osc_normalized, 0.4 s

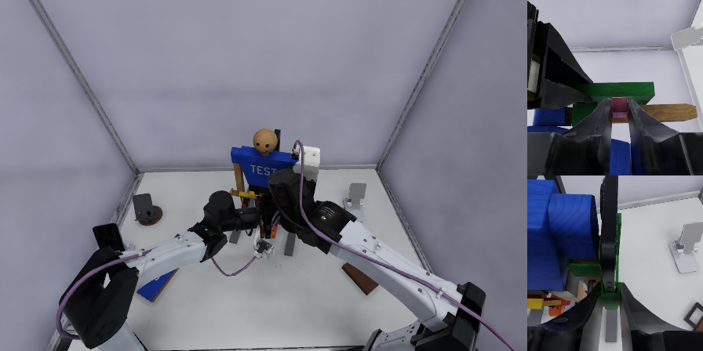R 365 -124 336, 94 -24 -25, -25 -97 0, 16. L 337 -88 288, 9 -100 1, 2 -1 -100, 13. Camera -79 -18 836, 69 -1 -72, -2 -100 0

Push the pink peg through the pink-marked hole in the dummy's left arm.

[-0.023, 0.003, 0.014, 0.020, 0.093, 0.001, 1.00, -0.005, -0.005, -0.002, 0.000, 0.002, -0.017, 1.00]
